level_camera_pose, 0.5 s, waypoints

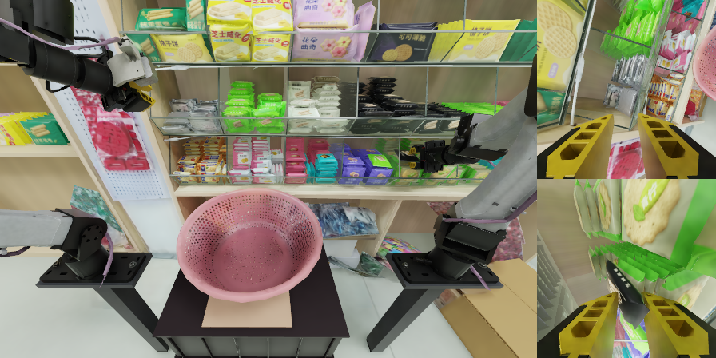R 520 314 608, -6 52 85, 2 85 -52, 28. L -294 81 496, 38 42 82, 29 79 -54, 29. Camera 428, 0 55 83, 100 0 0
R630578402494552585502585448028 L427520374538542582529579446029

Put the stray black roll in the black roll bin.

R630575402493542591502591458025 L426520374538543582529579446028
